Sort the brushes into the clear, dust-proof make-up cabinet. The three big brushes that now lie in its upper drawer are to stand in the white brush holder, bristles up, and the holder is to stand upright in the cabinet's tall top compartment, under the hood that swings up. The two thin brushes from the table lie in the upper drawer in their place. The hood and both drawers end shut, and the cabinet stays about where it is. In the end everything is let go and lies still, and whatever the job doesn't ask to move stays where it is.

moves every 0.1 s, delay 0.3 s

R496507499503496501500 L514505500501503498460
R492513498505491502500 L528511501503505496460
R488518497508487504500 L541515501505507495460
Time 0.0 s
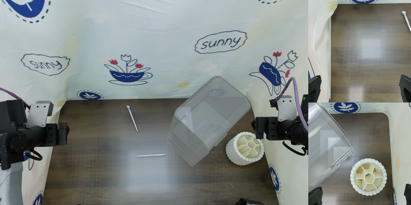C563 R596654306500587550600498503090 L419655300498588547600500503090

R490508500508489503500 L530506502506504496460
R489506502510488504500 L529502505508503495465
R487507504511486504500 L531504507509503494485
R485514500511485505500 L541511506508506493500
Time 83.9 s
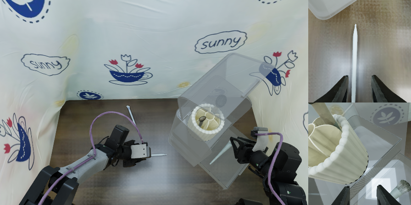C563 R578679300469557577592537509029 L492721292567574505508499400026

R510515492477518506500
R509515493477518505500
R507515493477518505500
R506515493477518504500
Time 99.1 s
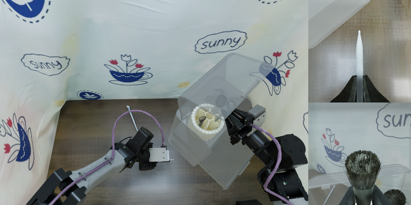C563 R556639312443504582582501557018 L508716287560580500504497400006

R500521499505500500490
R501524500505500501490
R501526501506500501490
R501526501507500501490
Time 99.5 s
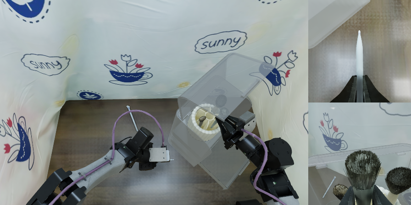C563 R556652311443508582582503557018 L508716287560580500504497400006

R501525502507500501490
R501510502507500501514
R501495502508500501511
R500483502508500501509
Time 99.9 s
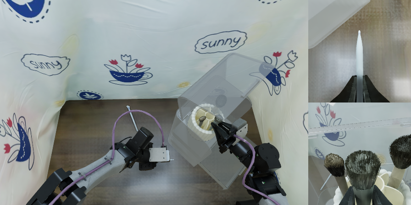C563 R556666311443509581582503557018 L508716287560580500504497400006

R500486501506500500500
R500491501504500500500
R501493501503500500500
R501493501 L510493491501499501495
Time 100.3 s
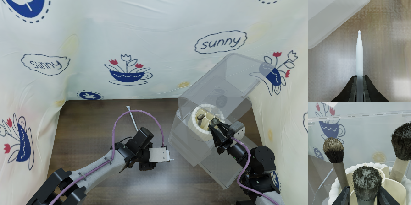C563 R556669311443506582582502557028 L508716287560580500504497400006

R500496500 L520486483501498502495
R500497500 L529481476502497503495
R500497500 L524485479501497503495
R506495491 L519489481501494505495
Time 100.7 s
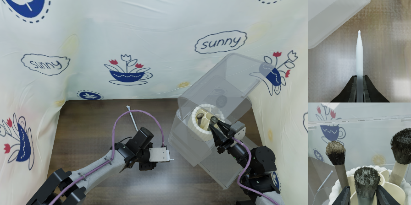C563 R556668311443504582582501557028 L509715287560580501504498400006

R512493483 L518491482501493506495
R517492475 L522488479502493506495
R511502479497499499500 L519489482502494505495
R510510479493498498524 L518489484502493505495
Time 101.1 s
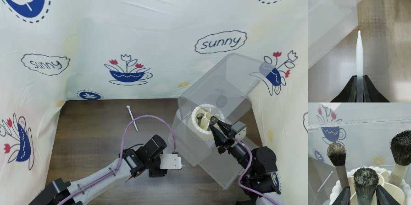C563 R557666310443502582582500557028 L519708280560580503503501400006

R511512479492496497524 L518489484503492505495
R516508476493497496513 L524487479504492505495
R510504479495496496500 L518493483503493505495
R502498485498493493500 L518496485503492506495
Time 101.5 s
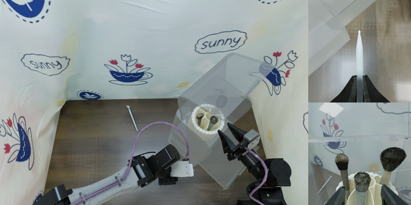C563 R562660303444498583583496556045 L528702273559580506505504400006

R500497492498491491500 L518500486502492508495
R502493496501491488500 L524498482503492508495
R502495498501493490500 L518503484502493507495
R500494497502492489500 L518505487503491507495
